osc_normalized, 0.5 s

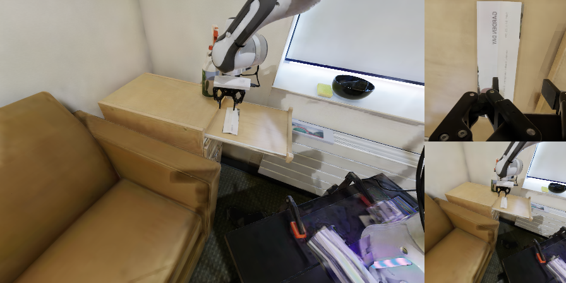R 676 90 42, 1 0 -100, 49 87 1, 61. Camera 64 412 486, 66 -28 -70, -35 -94 4

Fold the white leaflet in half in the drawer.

[-0.066, -0.117, 0.360, -0.005, -0.003, 0.010, -1.00]
